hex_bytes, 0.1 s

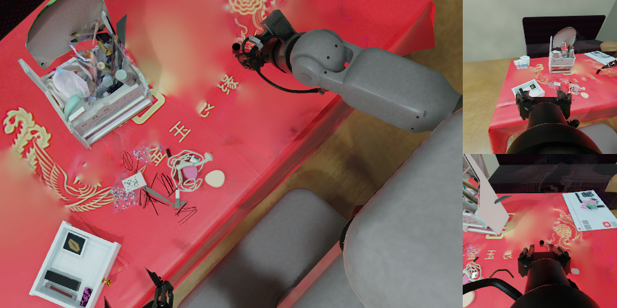R 27 1274 526, -43 81 39, 68 0 73, 44. L -194 1174 21, -48 60 64, 80 2 59, 88. Camera 1353, 0 98 22, 100 0 0

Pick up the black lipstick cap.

8008008008008008007F3800800800800800800000
